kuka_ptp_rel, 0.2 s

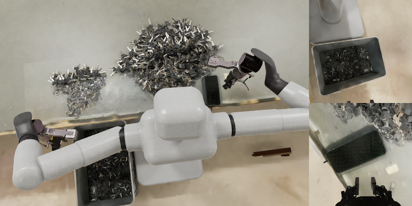R joints 53 94 -69 -129 32 60 56, 232 -311 89, -6 15 -99, 86 -49 -13, 25. L joints -30 122 83 -102 -8 -35 -57, 24 540 62, -32 -21 -93, -94 17 28, 41. Camera -52 95 1350, 18 -3 -98, -12 -99 0

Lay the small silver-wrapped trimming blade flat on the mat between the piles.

R: PTP_REL {A1 -0.53, A2 1.02, A3 -0.51, A4 1.19, A5 -1.05, A6 -0.44, A7 -0.95}
L: GRIP(41.1)
